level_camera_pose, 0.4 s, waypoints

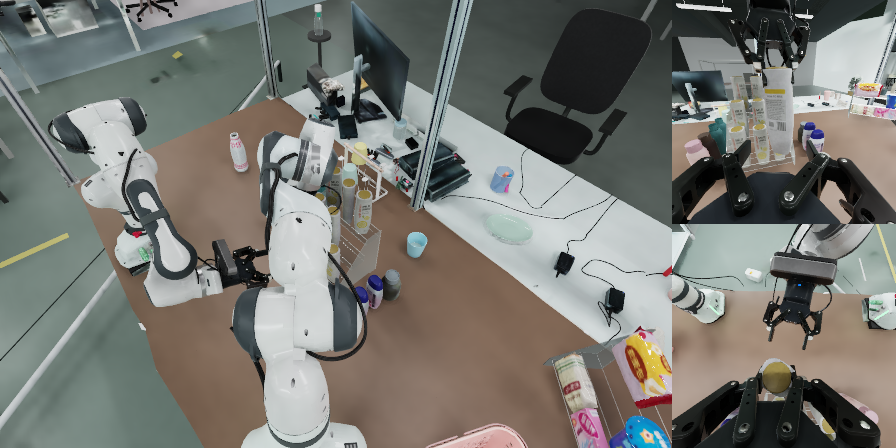R -132 878 716, -29 92 -28, -68 0 73, 43. L -187 971 685, 86 22 45, 46 0 -89, 88. Camera 1262, 0 76 65, 100 0 0
R467720429471592472432500573043 L453743421586522545546500411088

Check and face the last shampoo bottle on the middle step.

R466718428476591467420500560002
